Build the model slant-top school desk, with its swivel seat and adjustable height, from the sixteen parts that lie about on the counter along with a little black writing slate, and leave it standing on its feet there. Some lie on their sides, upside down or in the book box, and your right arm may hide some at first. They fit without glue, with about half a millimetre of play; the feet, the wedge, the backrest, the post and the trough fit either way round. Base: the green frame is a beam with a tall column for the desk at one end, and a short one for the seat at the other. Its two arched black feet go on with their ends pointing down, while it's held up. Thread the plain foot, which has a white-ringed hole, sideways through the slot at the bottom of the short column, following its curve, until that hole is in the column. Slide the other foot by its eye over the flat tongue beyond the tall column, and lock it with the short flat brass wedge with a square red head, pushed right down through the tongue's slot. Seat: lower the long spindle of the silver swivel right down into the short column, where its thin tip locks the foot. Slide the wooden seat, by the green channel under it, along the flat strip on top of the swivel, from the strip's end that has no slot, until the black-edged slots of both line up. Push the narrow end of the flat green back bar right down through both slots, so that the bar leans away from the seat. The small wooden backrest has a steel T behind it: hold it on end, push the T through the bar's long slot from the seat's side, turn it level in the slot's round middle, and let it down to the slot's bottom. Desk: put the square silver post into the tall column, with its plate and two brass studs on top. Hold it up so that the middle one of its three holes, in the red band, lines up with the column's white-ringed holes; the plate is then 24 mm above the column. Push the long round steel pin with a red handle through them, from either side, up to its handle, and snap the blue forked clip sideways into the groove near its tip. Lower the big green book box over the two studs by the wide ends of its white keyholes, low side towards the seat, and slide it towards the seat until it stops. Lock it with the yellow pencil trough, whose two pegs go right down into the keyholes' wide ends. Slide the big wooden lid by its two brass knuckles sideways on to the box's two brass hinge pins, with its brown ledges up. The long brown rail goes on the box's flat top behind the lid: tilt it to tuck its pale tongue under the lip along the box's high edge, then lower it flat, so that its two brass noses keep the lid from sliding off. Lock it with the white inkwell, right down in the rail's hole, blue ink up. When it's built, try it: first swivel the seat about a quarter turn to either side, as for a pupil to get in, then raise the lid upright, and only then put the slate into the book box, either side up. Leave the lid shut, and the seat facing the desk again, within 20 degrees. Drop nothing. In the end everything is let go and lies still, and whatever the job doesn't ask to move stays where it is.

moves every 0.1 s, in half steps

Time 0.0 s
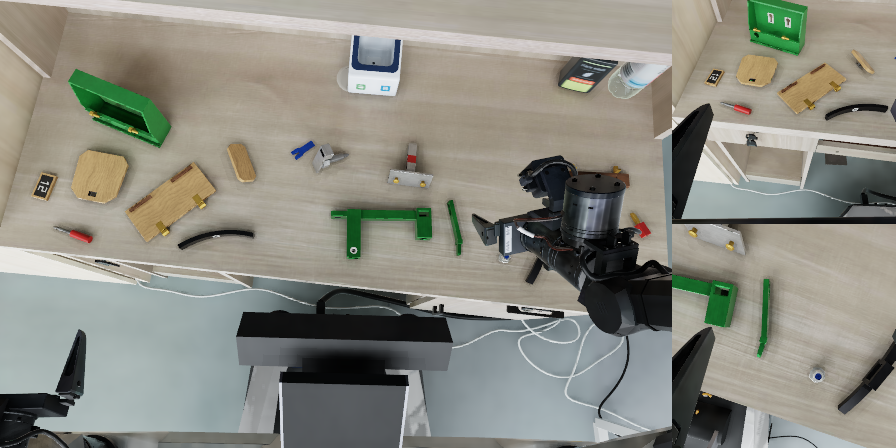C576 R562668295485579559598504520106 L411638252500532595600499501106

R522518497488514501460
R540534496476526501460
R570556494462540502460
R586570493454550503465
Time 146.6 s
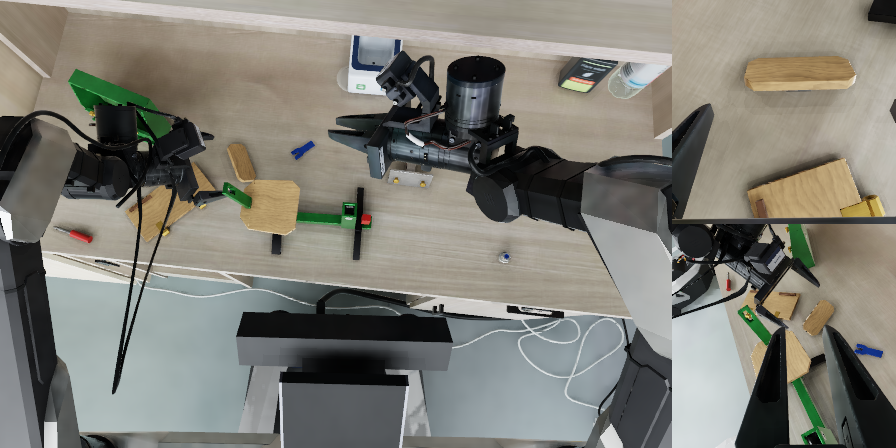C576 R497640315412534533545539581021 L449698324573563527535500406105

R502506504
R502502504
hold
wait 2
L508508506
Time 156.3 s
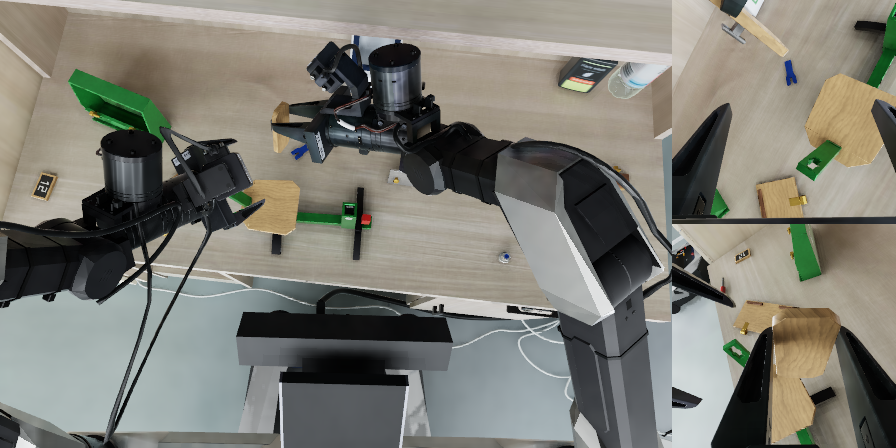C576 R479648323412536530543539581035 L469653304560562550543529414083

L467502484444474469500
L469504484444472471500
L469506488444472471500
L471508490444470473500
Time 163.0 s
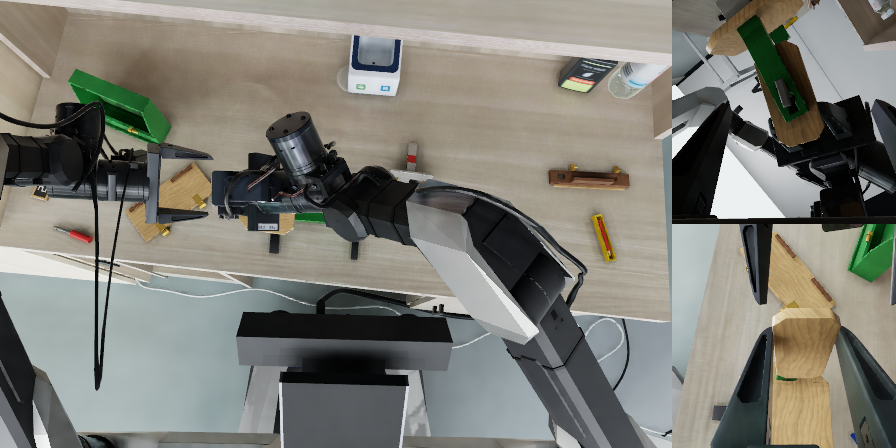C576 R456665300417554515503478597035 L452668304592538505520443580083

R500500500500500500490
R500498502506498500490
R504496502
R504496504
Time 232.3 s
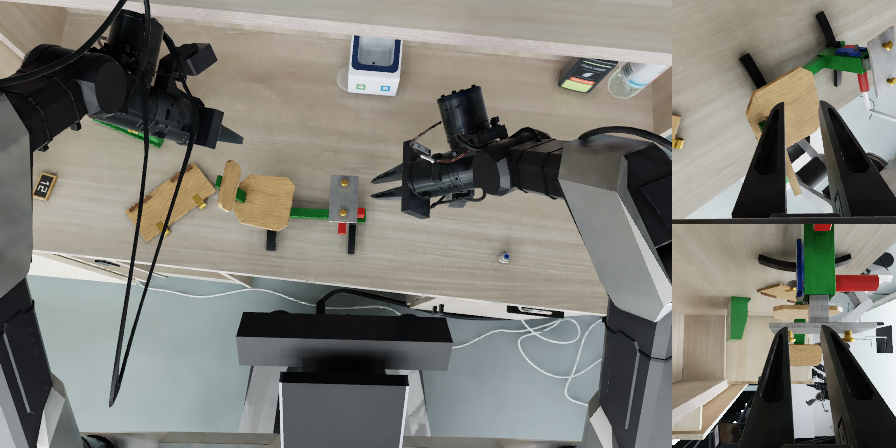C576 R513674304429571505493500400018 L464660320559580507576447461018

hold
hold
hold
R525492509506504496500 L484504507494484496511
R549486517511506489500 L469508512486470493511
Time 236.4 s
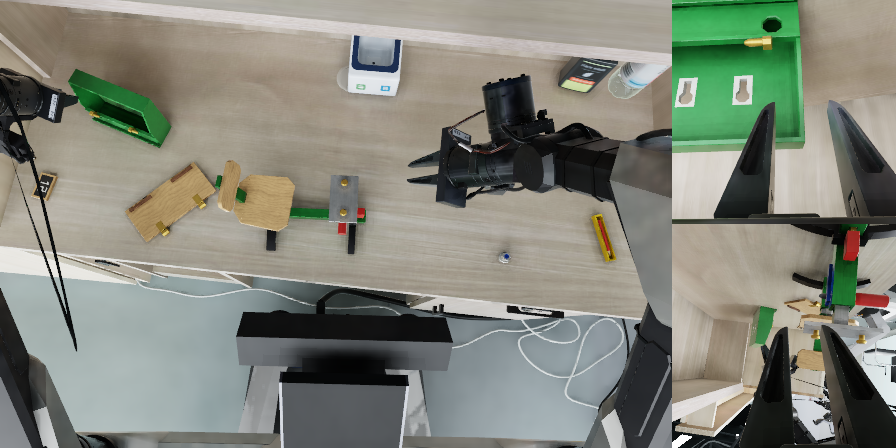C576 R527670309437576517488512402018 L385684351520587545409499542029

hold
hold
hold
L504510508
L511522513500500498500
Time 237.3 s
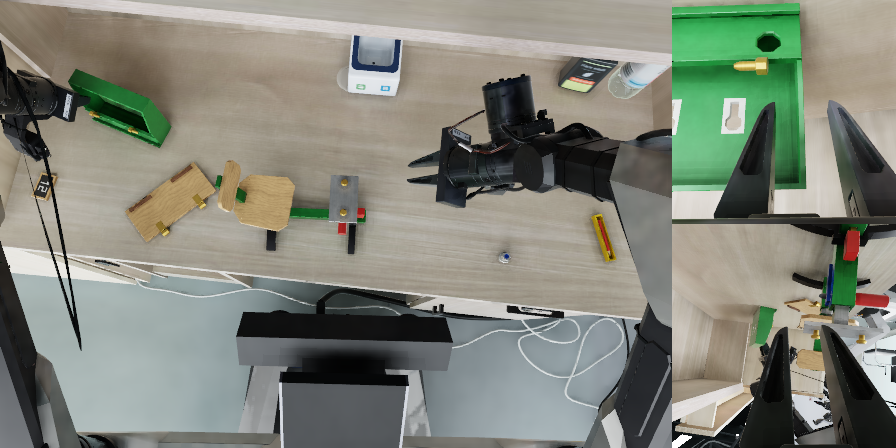C576 R527670309437576517488512402018 L386692355521587545409500541029

L511516509
L508510508
L508506506
L506504506
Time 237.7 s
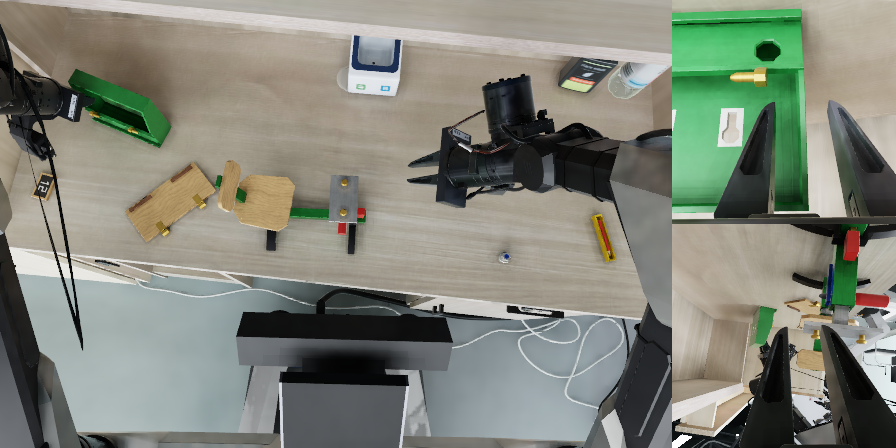C576 R527670309437576517488512402018 L387694356521587545409500541029

L506502504500502500471
L506500502500502500471
L506500502500502500484
L506500502
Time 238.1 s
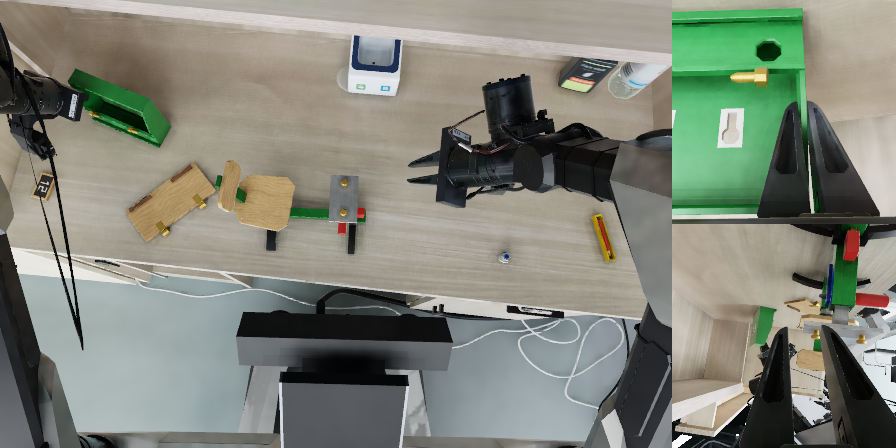C576 R527670309437576517488512402018 L387694357521587545409500541003

L504500502
L504500502
L506490502
L510482499
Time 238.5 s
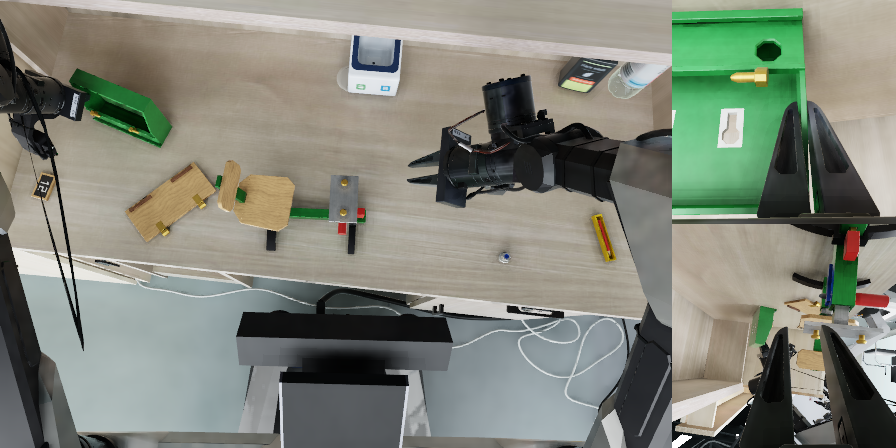C576 R527670309437576517488512402018 L388694357521587544409500542003

L516468497
L520450501
L514456503
L504474506
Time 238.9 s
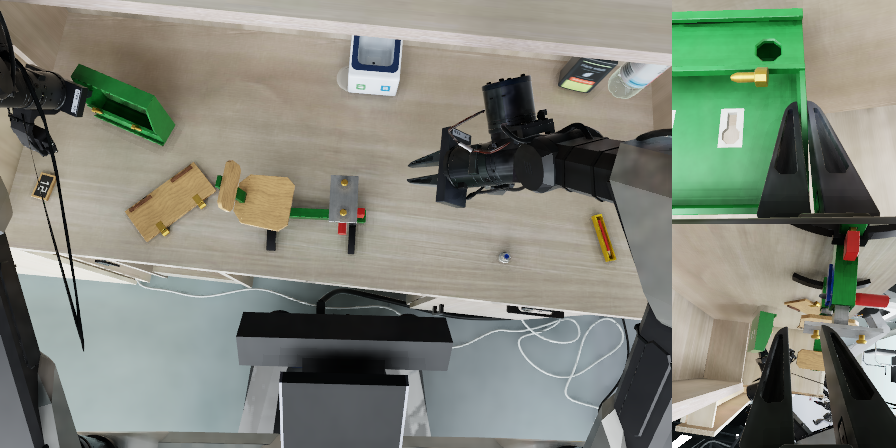C576 R527670309437576517488512402018 L391689356521588544409500542003

L498488504
L496492502
L496494502
L496494502
L498494502
L500496500
L500496500
L498494502
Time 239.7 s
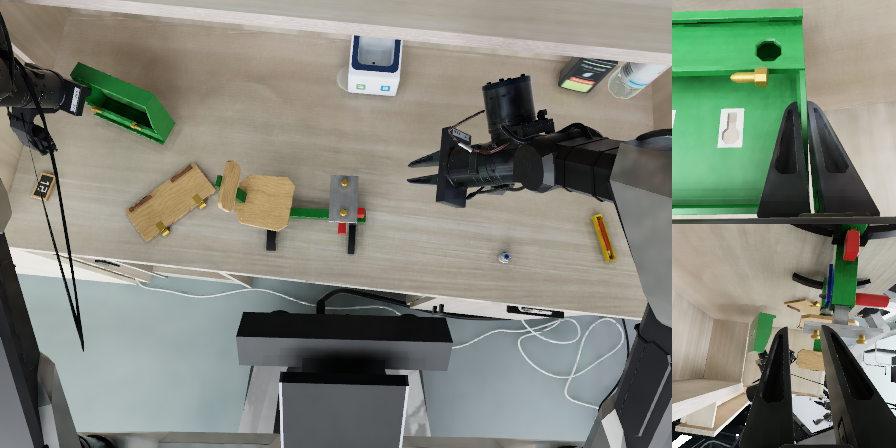C576 R527670309437576517488512402018 L391689356521587544409500542003

L498494502
hold
hold
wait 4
L502480494500502500498
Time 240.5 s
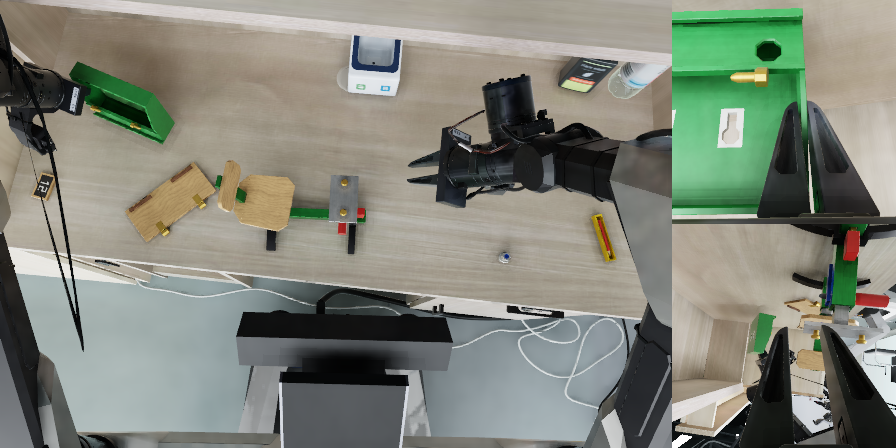C576 R527670309437576517488512402018 L391688356521587544409500542003

L503462484502506502498
L511420475504514504498
L514388471506520506498
L528378470508528508498
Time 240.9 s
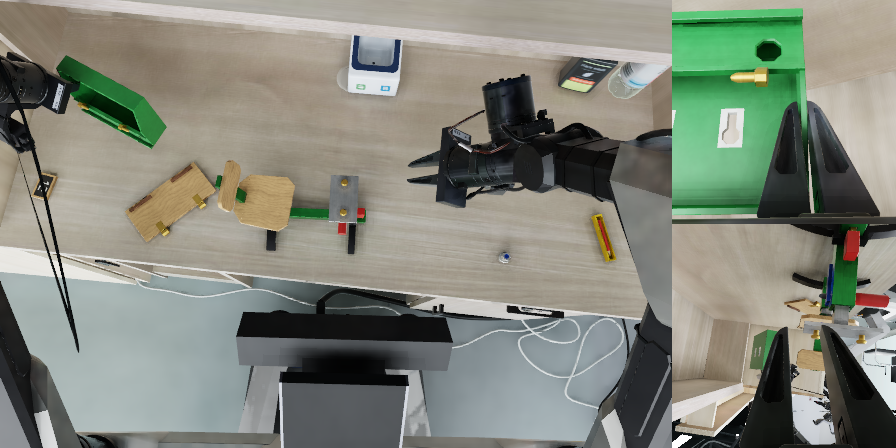C576 R527670309437576517488512402018 L393673351524587544415497552003

L538378470511534509498
L556394469513546511498
L572404468515556513498
L589416471519562515498
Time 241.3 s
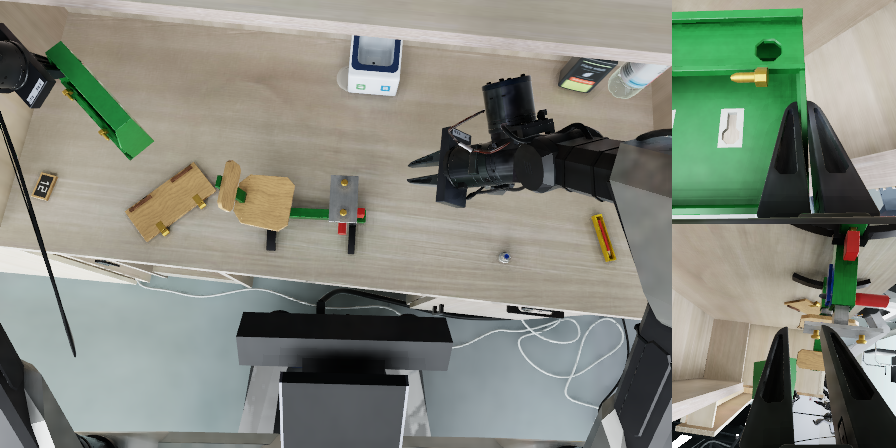C576 R527670309437576517488512402018 L403653345531585543438483577003

L593426473523566515498
L597448473525566515498
L597466471523566515498
L598482469523566515498
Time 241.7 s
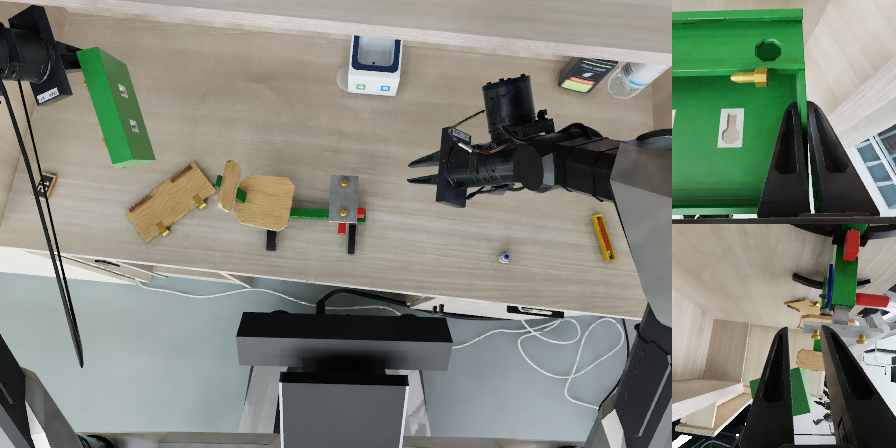C576 R527670309437576517488512402018 L421642341541581542482462591003

L596490469525566515498
L594488467529566512498
L594490465531564512498
L592488461533564512498
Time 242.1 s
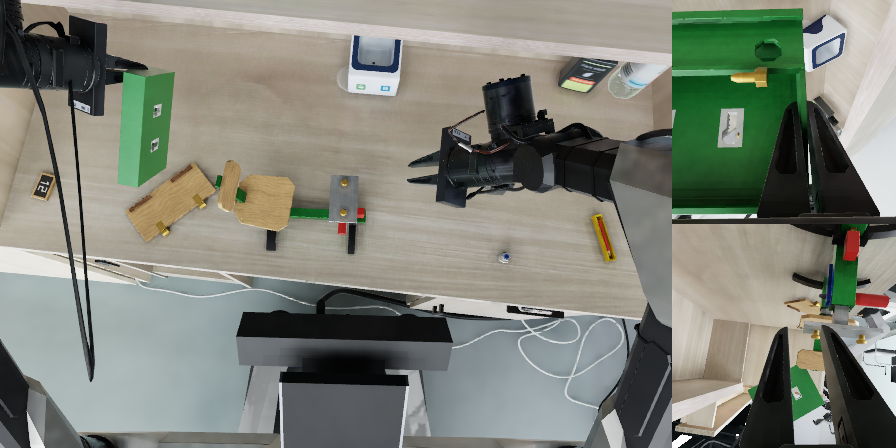C576 R527670309437576517488512402018 L436640336551577539522445581003

L592486457533564510498
L588486455533562510498
L586486453535562510498
R498496496510488493500 L583484449538562508498
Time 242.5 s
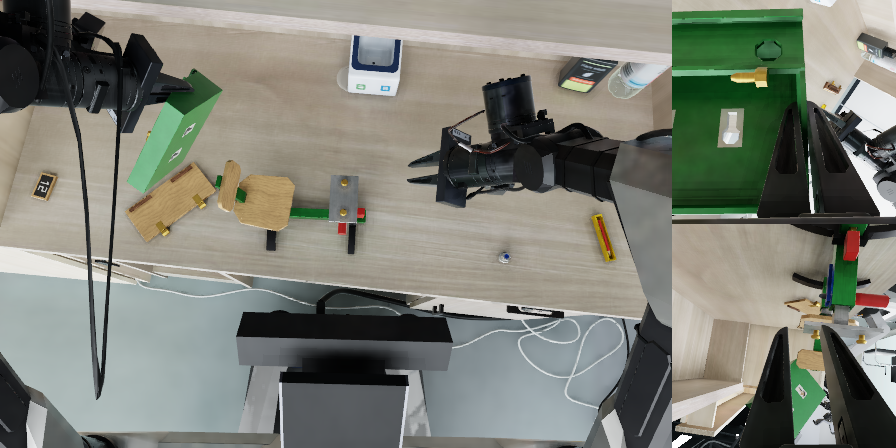C576 R527670309437576518489514402018 L455637326561572531560431541003

R496490494519474487500 L581482445538562508498
R491480490527460482500 L579480442538560506498
R485470491533452480500 L577482440540558506498
R483466489535450478500 L571480440542558504498
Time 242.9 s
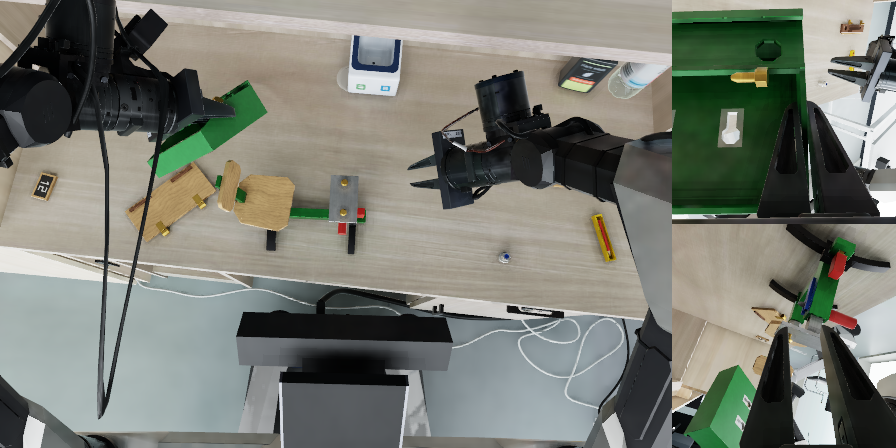C576 R527668307444581516521532407018 L469633315570567524571430492003

R483468489537448478500 L569478436542556502498
R483468489537448478500 L566478434542556502498
R485468489535450478500 L566476430546558499498
R483466489535448478500 L562482428548556497498
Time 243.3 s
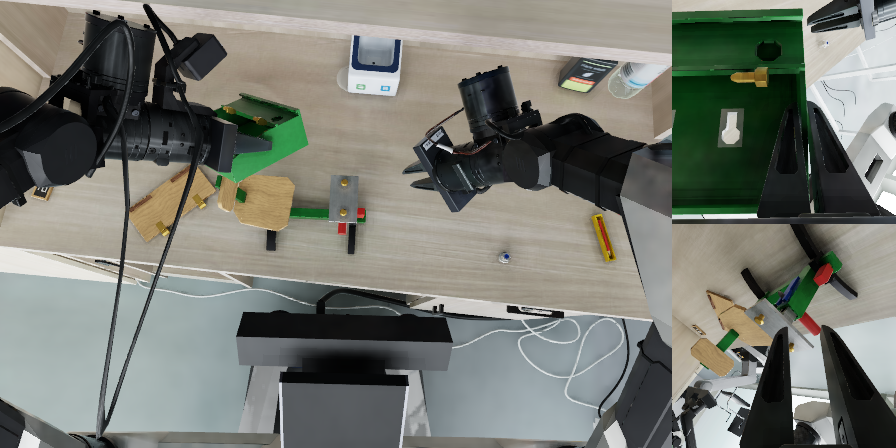C576 R525663306453586518558546433018 L481629303577562515558441444003

R483466489537448478500 L560488427548556497498
R483466489537448478500 L558504429548556497498
R483468487535448478500 L556520431548554495498
R483468485535450478500 L553548437548552491498
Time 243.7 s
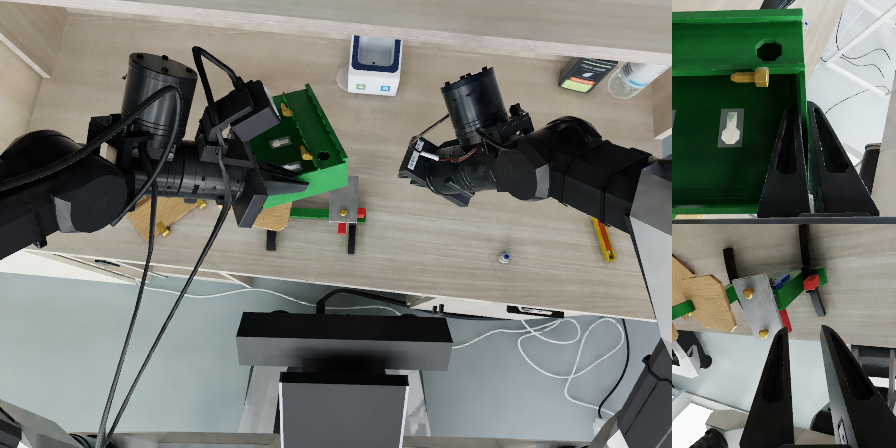C576 R523658304460589524585545473018 L492630291583555506528467410003

R483468487535450480500 L551568441550552491498
R483466485537448480500 L542602458540544494498
R483468487537448478500 L538622470530536496498
R483468485535448478500 L529632488520524499498
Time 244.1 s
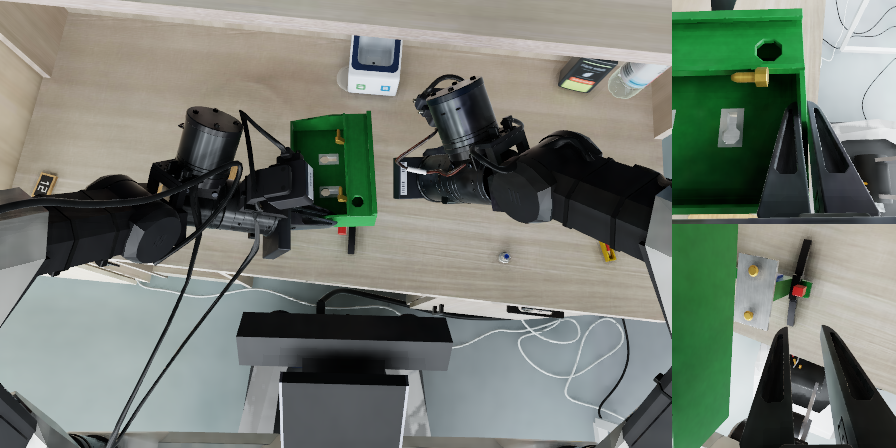C576 R521653302465588532593531518018 L500647284587550496500493400003

R481468485535448478500 L526630497514516499498
R483470483535448478500 L520594501508510500498
R483470483535448480500 L516558499
R485474485531458484500 L514524499
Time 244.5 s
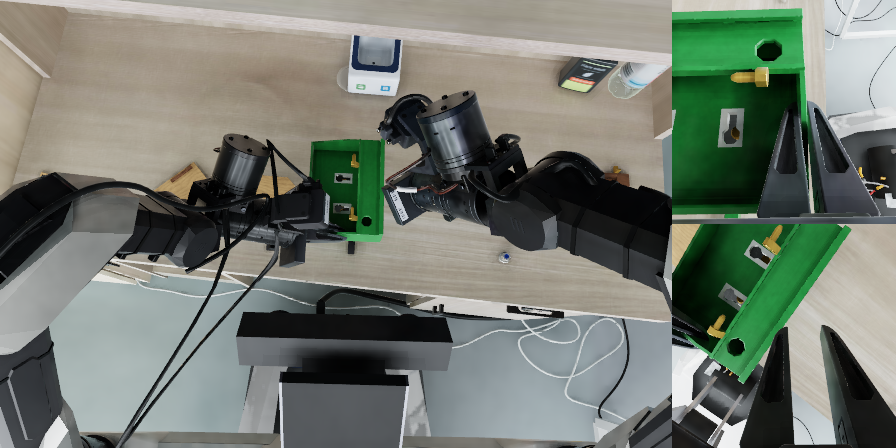C576 R518648300465585539584510553018 L503663283586550493494496400003

R489476487525466487500 L510512499
R491484488516478491500 L508508498
R494490494510488495500 L508508496
R496494496506492498500 L506506496
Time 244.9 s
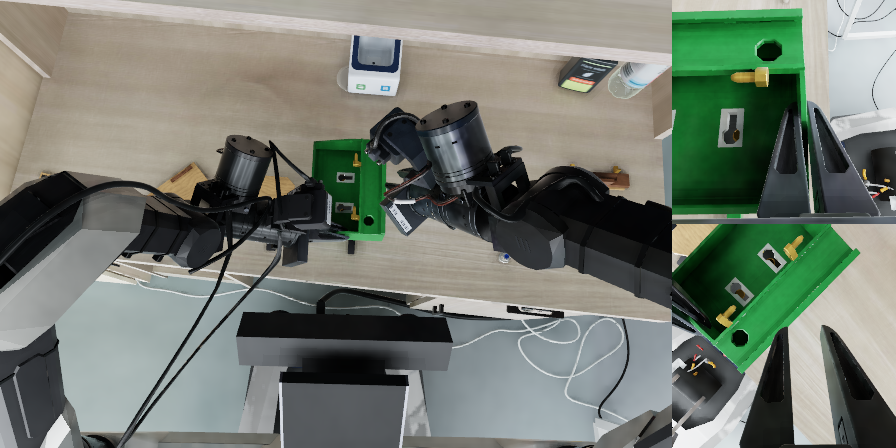C576 R517645299464582544574496567018 L503664284587550494494497400003

R496496494504494498500 L506506496
R496496496 L504504498
R496498496 L504504498
L504502498
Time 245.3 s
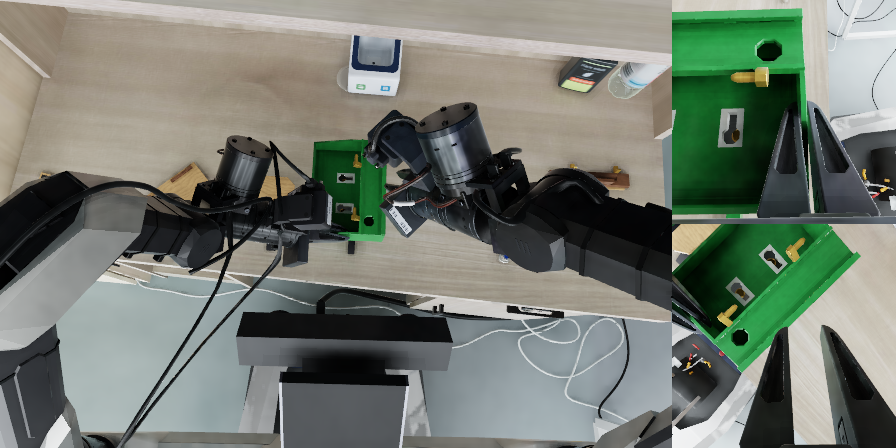C576 R517645298464582545573495568018 L504665284587550493494497400003

L504504498
L504502498
hold
hold
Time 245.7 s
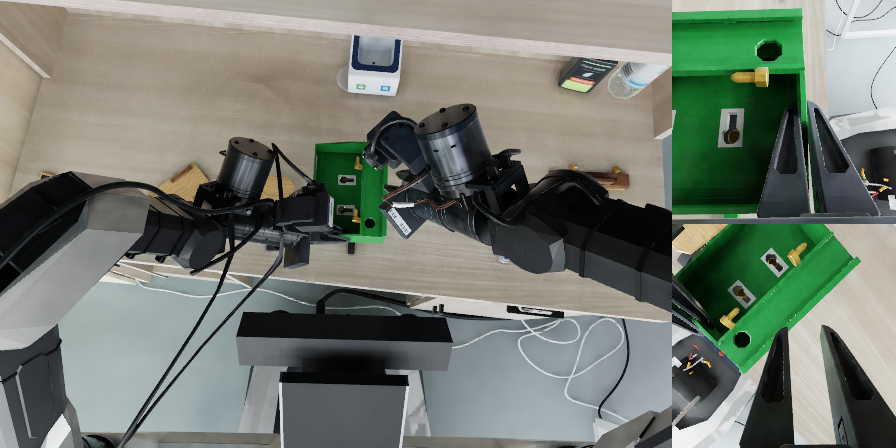C576 R516645298464582545573494568018 L504665283586550493494497400003

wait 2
L502502500
L502504500502500498498
L502506500
L502508496502502498498
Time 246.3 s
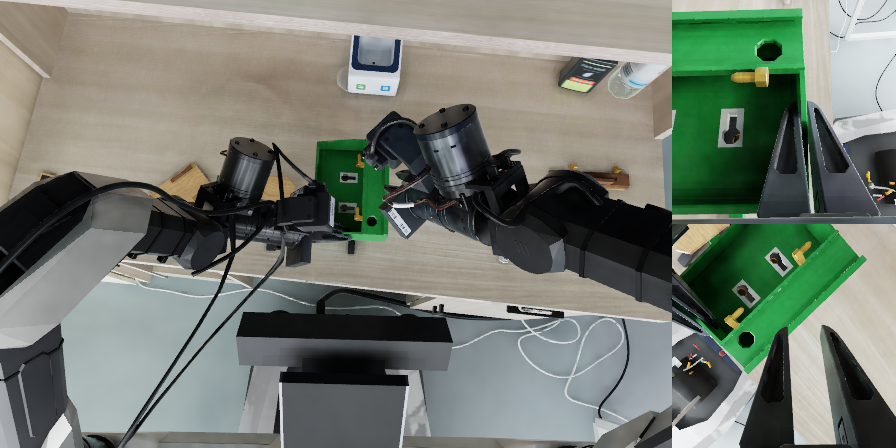C576 R516645298464582545573494568018 L505665284587549494494499400003

L500508496
L498504496
L498502496
L498502496
hold
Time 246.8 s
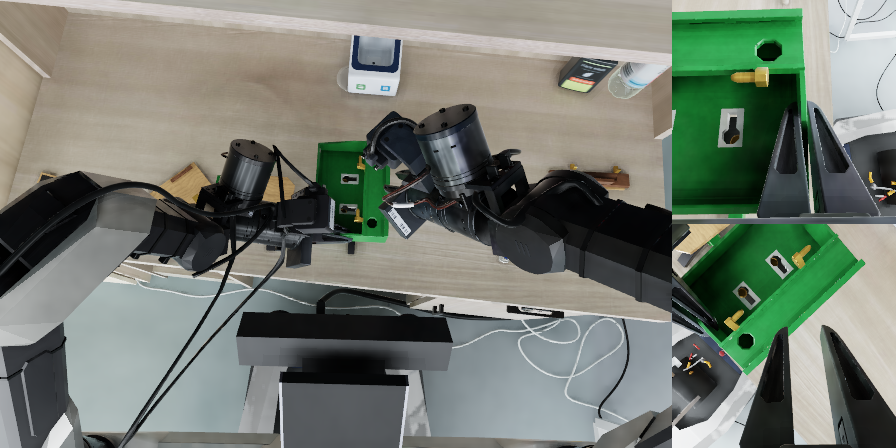C576 R516645298464582545573494568018 L505666283587549494493500400003

hold
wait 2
L496502502498498502498
L494502502496496502498
L494506504
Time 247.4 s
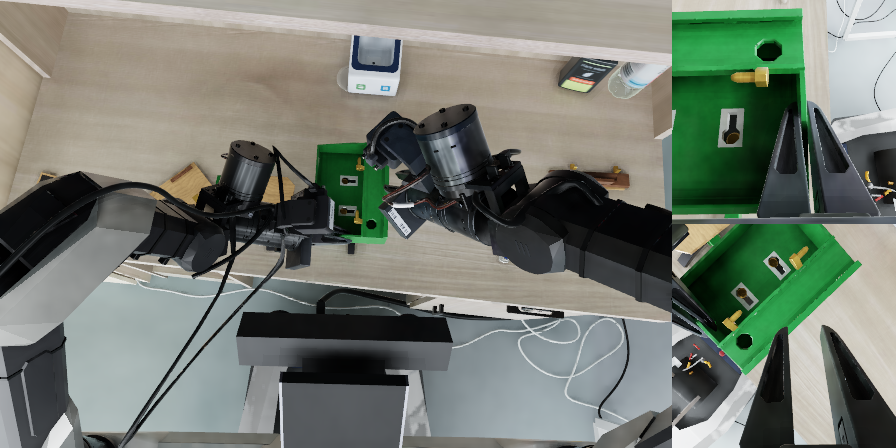C576 R516645298464582545573494568018 L504666283587549493493499400003

L496508506
L496510506
L498512502
L500512502
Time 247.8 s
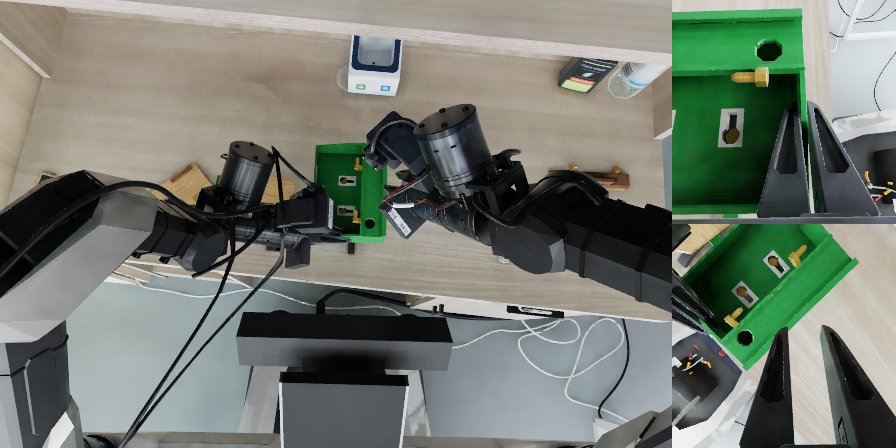C576 R516645298464582545573494568018 L504668283587549494494498400003

L498516500502500500498
L496516500
L490510501
L486504503
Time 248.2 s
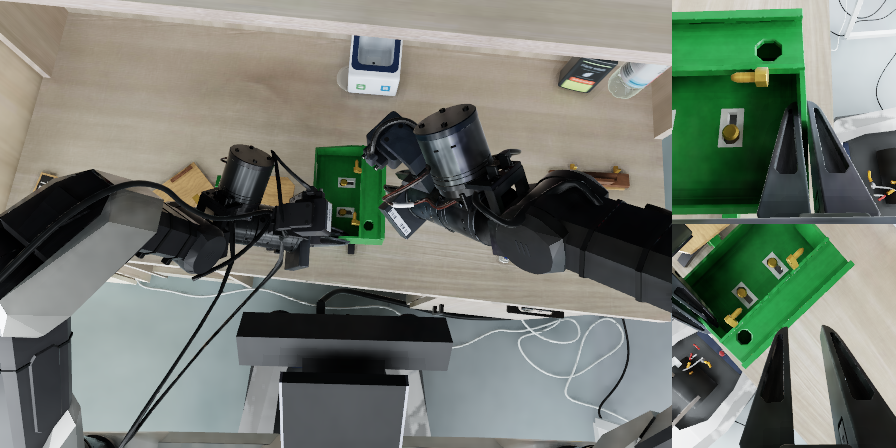C576 R516645298464582545573494568018 L504669283587549494494499400003

L486502503
L484500503
L482500503
L484500503
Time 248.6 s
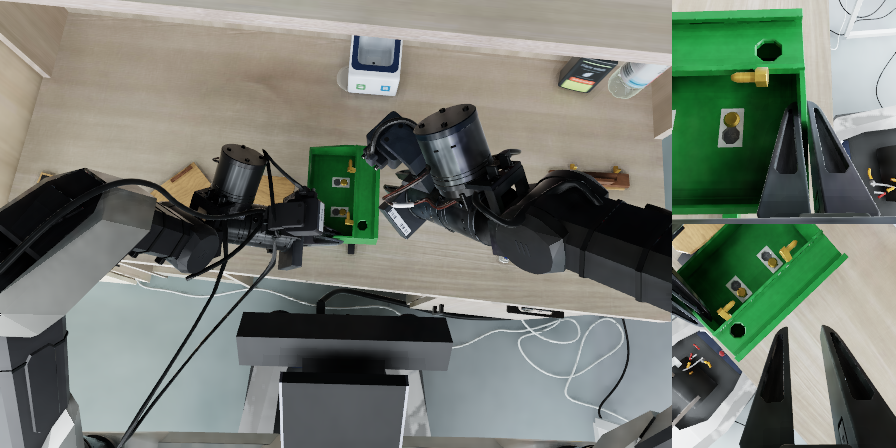C576 R516645298464582545573494568018 L501669283587548494494499400003

L490500503
L496500502
L496500502
L496500502
L496500502
L496500502
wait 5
L500500500498500502516
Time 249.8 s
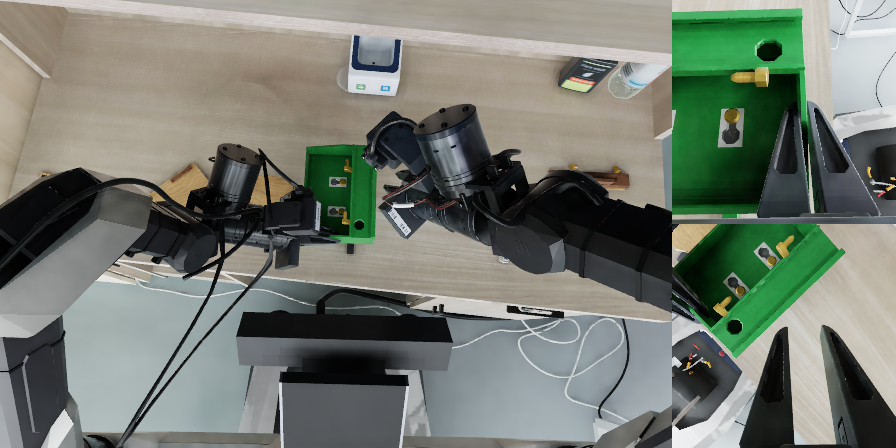C576 R516645298464582545573494568018 L500669284587549494494499400004

L500500502498500502516
L502502500498500500512
L502506496
L502506496
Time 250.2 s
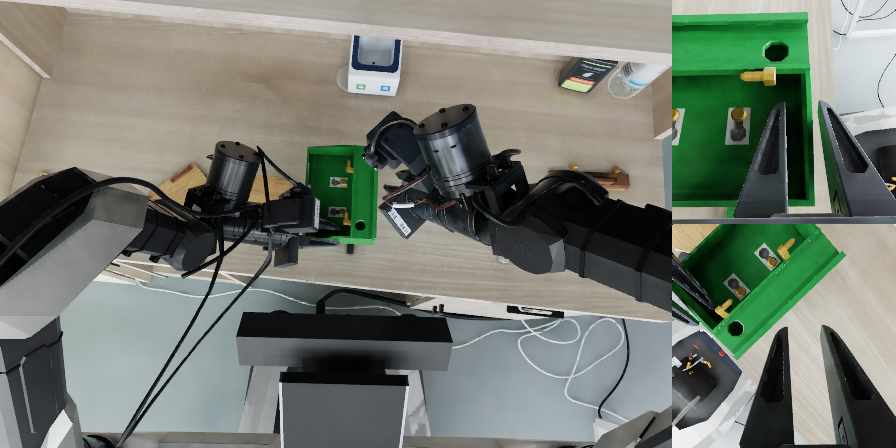C576 R516645298464582545573494568018 L500668284587548495494500400017

L502506496
L502504496
R528512496496504500522 L494490496
R554524495494508498522 L486476499
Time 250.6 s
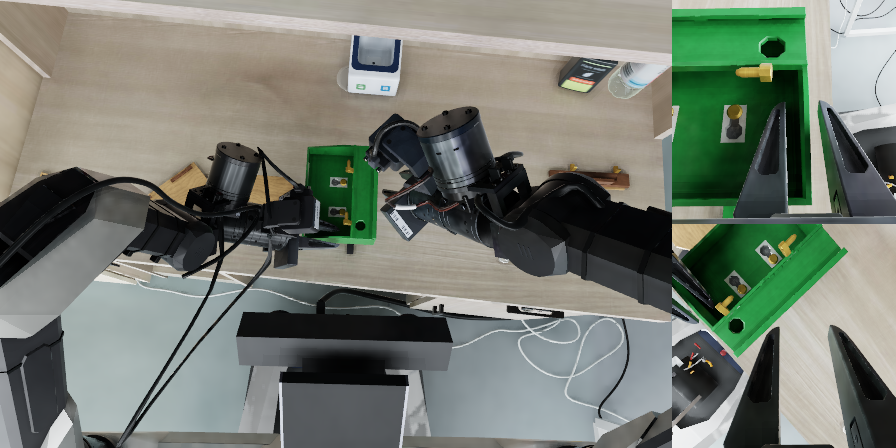C576 R518646297464582544573495568033 L500669284587549494494498400017

R590540493492516496512 L474456501
R608548492490520497500 L464444508504496500500
R617552488490520497500 L441458527504482508500
R617550488490520497500 L422478538503472514500
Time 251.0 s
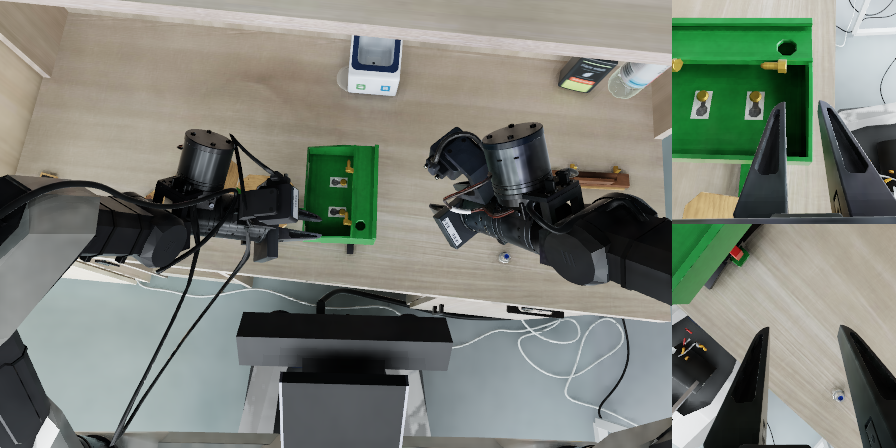C576 R535654296470585542579498561039 L494661286587550498498500400017

R619552487490522497500 L404490547499464520500
R620552489490522497500 L397490552499460522500
R619554487488522497500 L395486554501458522500
R619554487488522497500 L395488552503460524500
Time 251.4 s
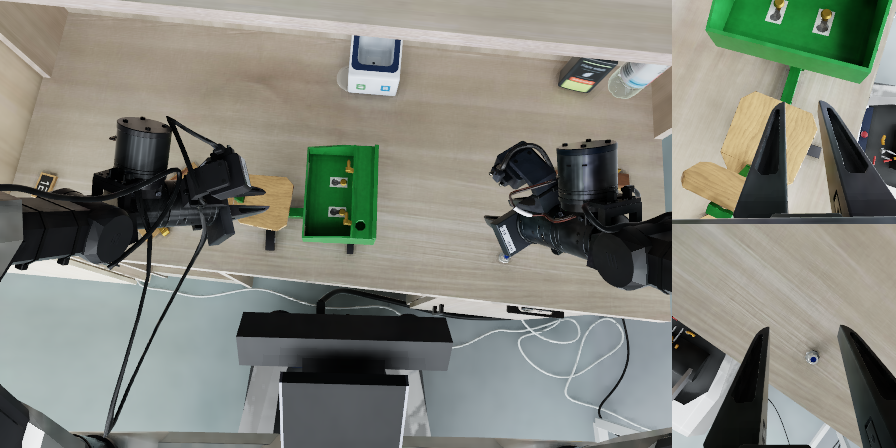C576 R559665293477589539587500550039 L472659297573564522527502404017

R619556487488522495500 L395488552501460524500
R619558485488522495500 L395488552501460522500
R617562484486522497500 L410488545501466518500
R619562481486524497500 L426486540503470514500
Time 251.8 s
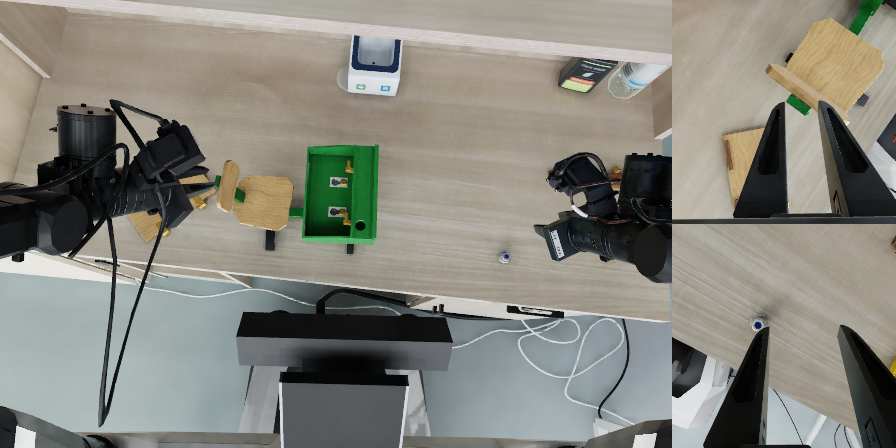C576 R578673291483592536592501540039 L455659305557574537547507412017

R619562483486524497500 L457490524502482508500
R617562482486522497500 L481492511502492504500
R617562482486522497500 L492496504
R617560486488522497500 L494496502
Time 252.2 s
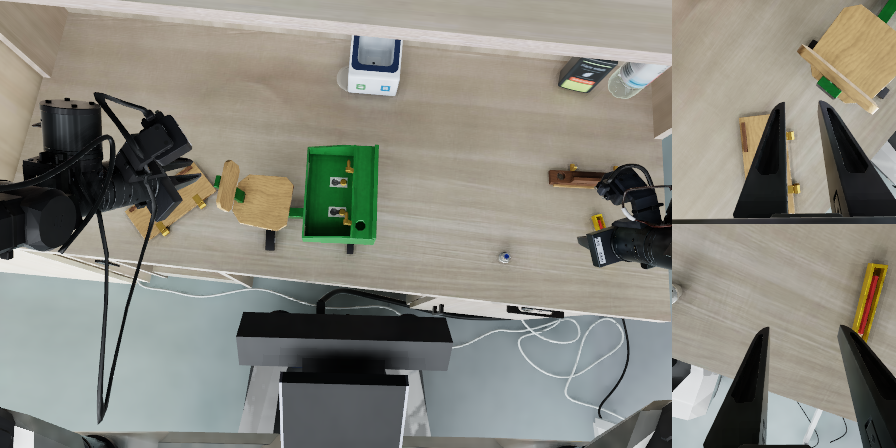C576 R603685287491595530596500526039 L449658308551575542554510416017

R601552486490520499500 L496496502
R583546487490518501500 L498496502
R550530491494510500500 L498496502
R526516495496506500500 L498496502
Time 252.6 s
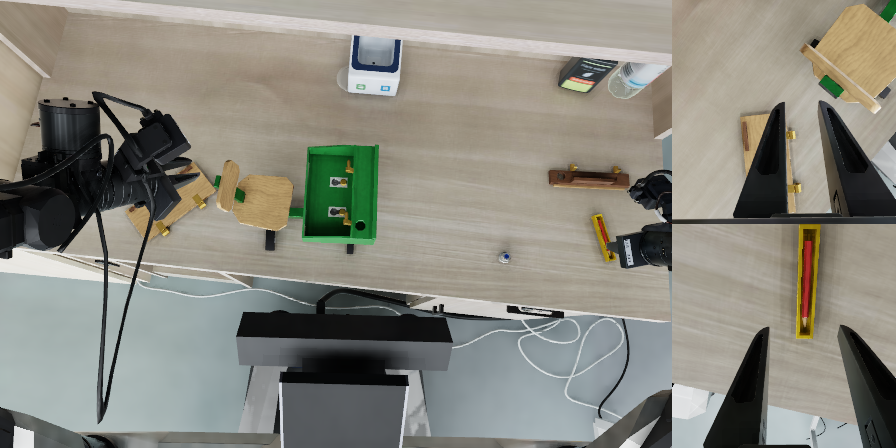C576 R616693286495596526598500518039 L449658308551575542554510417017

R510508497
R508504500
R506502500
R506502500
R504502500
R504500500
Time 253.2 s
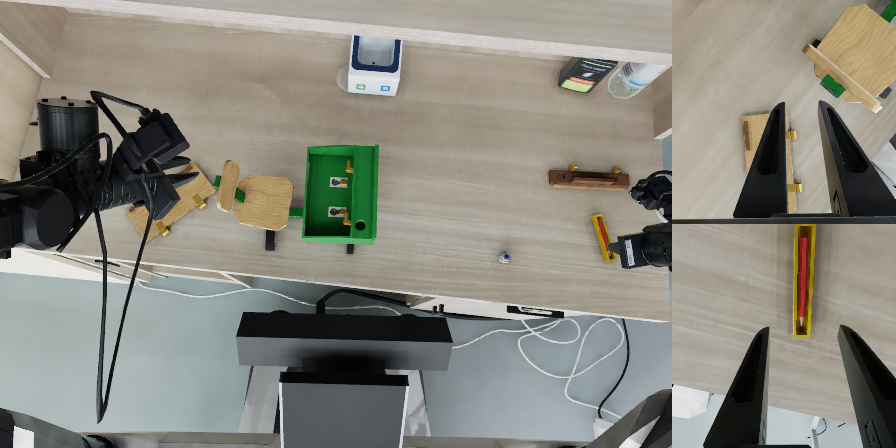C576 R617693286495597526599500517039 L449658308551575542554510417017

hold
hold
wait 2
R498514502
R496528504
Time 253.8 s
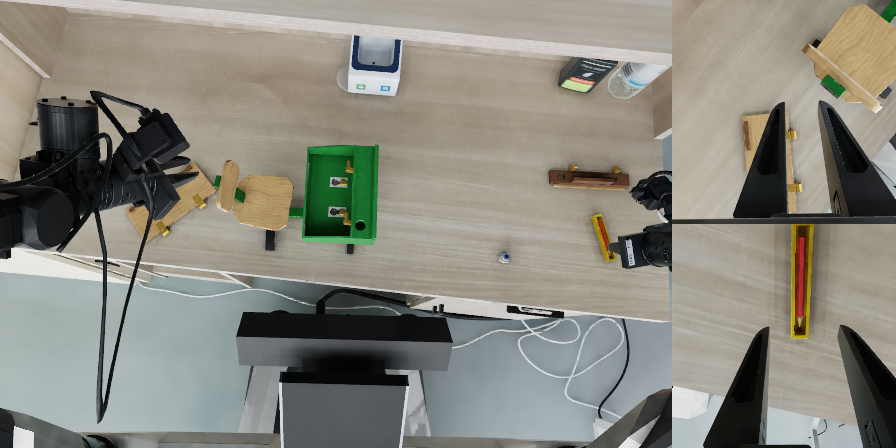C576 R618694286495596526599500516039 L449658308551575542554510417017

R496540508
R497546510
R494540508
R494534506
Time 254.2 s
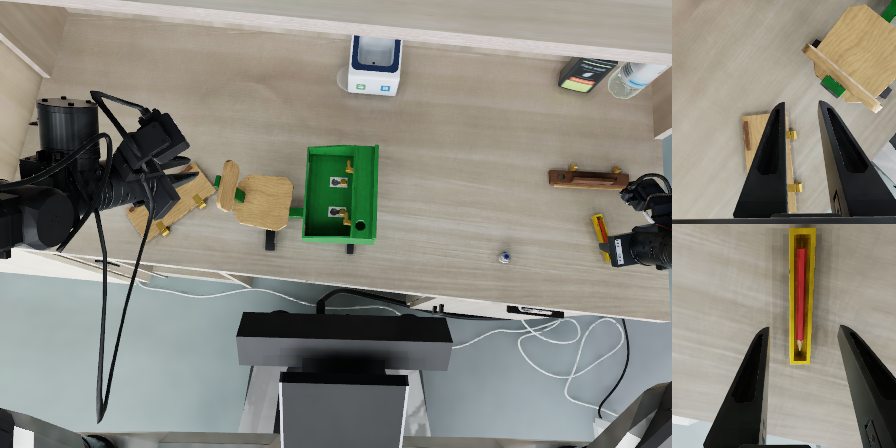C576 R618700287495597526599501516039 L449658308551575542554510417017

R496522506
R496514506
R496508504
R496506504
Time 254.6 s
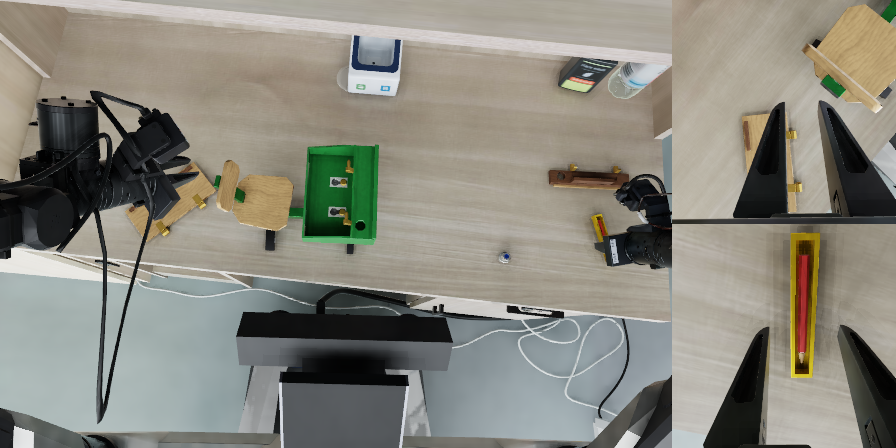C576 R617703288495597525599501516039 L449658308551575542554510417017

R498504502500500498460
R498502502500500498460
R496500502500500500475
R496500502500498500487
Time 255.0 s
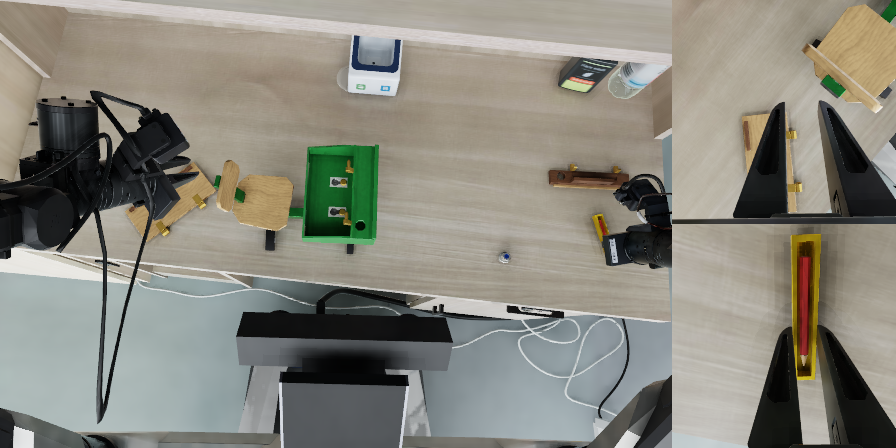C576 R618704288495597525599501516013 L449658308551575542554510417017

R496500502500498500488
R496500502500500500488
R498492500
R498482500
R500466500
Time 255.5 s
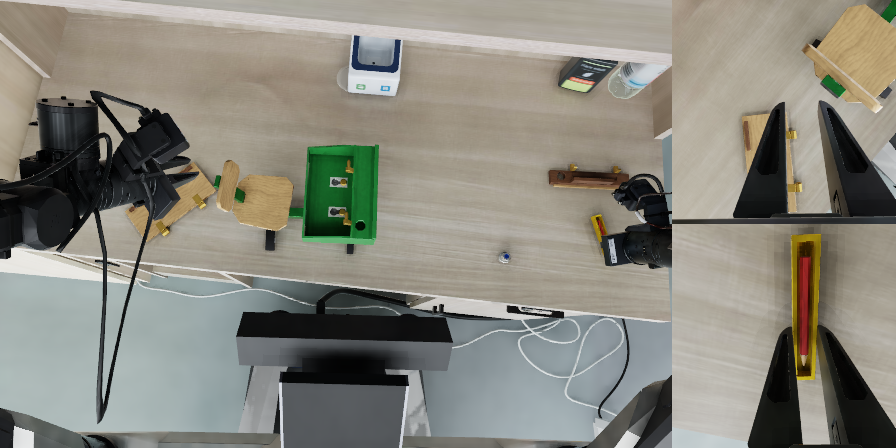C576 R617703288495597524599502516013 L449658308551575542555510417017

R502454504
R506464508
R506480506
R504494502
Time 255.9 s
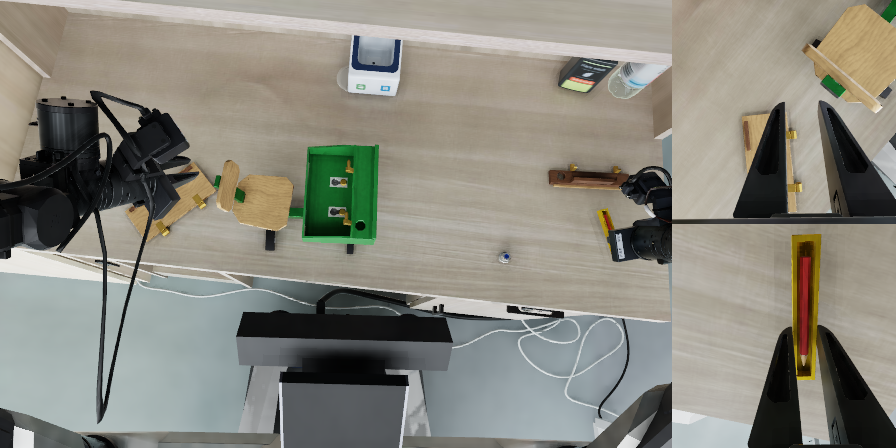C576 R617697289495597526599501516013 L449658308551575542555510417017

hold
hold
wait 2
R507476484 L480514497489498511540
R510452469 L458528496477496521540
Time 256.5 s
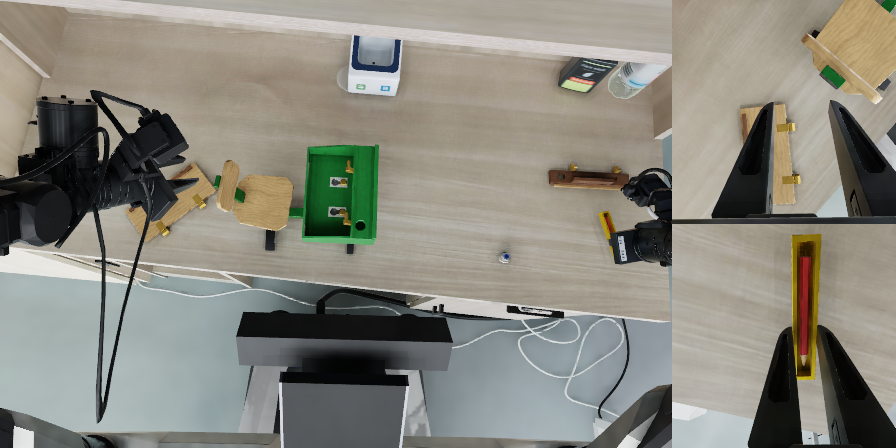C576 R617696287495597524599501517013 L446659307547580538554508417040

R510416457 L436552502468492532540
R505394450 L424572500462492538540
R470396462504504498490 L428588498462494536536
R435408480506506498490 L434596500464494532521
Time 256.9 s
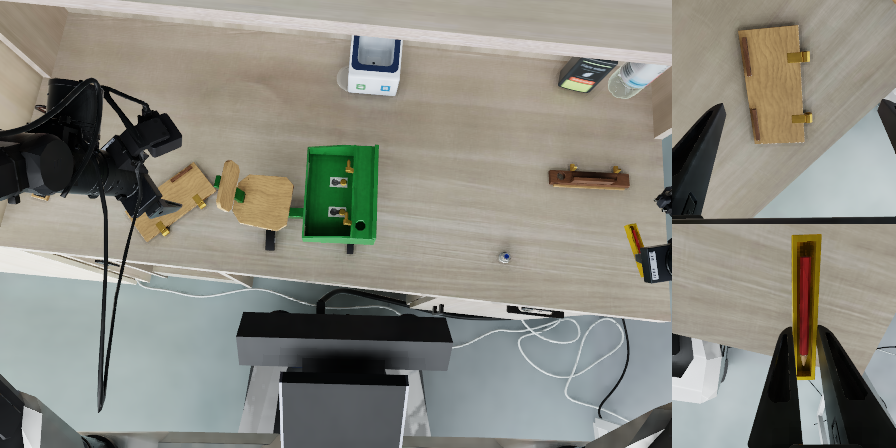C576 R615679278495597524599501513013 L432672307523595519557503418093

R398434498504502498490 L440602497468494530507
R382450508504502498490 L444606497469494528500
R375458513504500502490 L456592494473496522500
R374462511504498502490 L464578496479498517500
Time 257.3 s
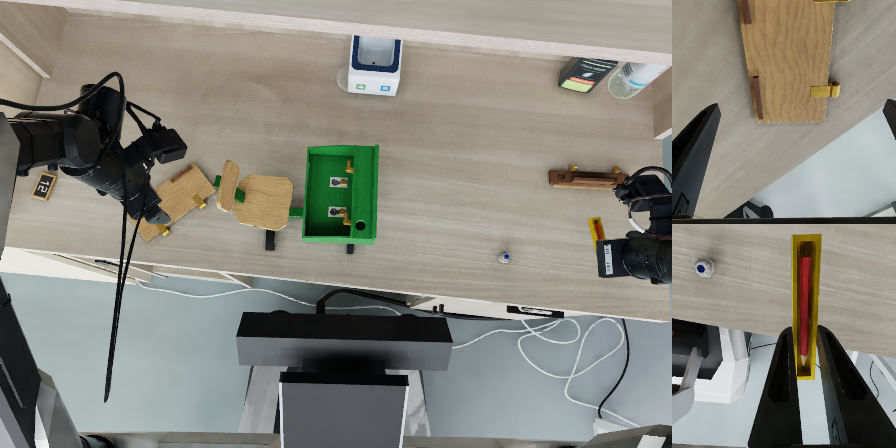C576 R594670279498597525600501507013 L422690307506600501560498420097

R374462511504498500490 L480546497488498509500
R372462509502498502490 L492522500494500504500
R372462511502498504490 L496508500
R373462515504498502490 L498506502
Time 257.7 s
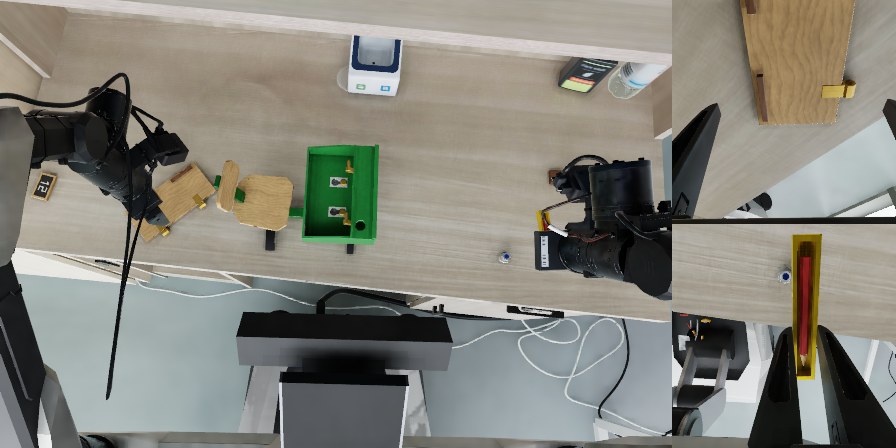C576 R574665280499597525600501503013 L420694307503600498560497420097

R373464513504498502490 L500508498
R372466511502498504490 L500506498
R372470509500498502490 L500504498
R372470509500500502490 L500504498
